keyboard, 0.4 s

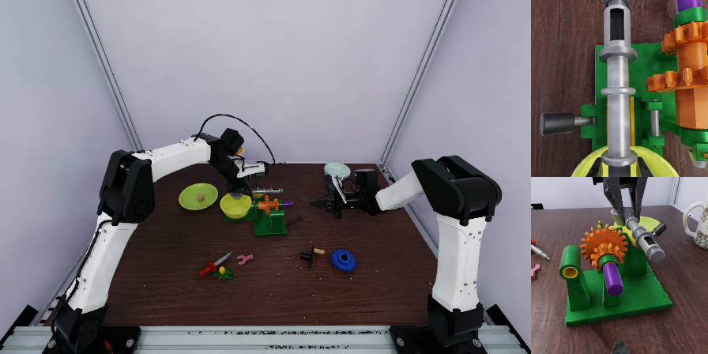R 166 568 556, -97 21 12, 12 1 99, 0. L -54 556 602, 50 86 12, 7 9 -99, 22. Camera 665, 0 63 77, 100 -1 0

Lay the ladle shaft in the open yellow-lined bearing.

L> f11 s1 x20
